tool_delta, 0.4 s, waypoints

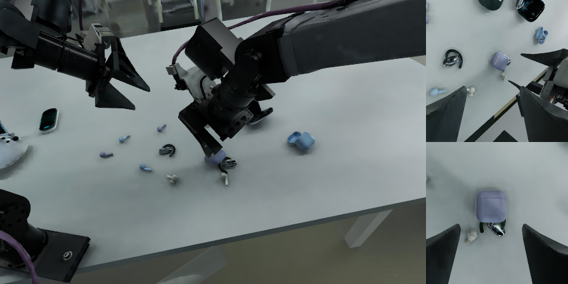R -26 354 359, -43 83 36, 64 0 77, 73. L -193 259 424, 65 67 37, 73 -68 -5, 62. Camera 427, -7 70 71, 99 10 0

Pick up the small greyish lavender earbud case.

R479498547500493501501 L500500500500500500499
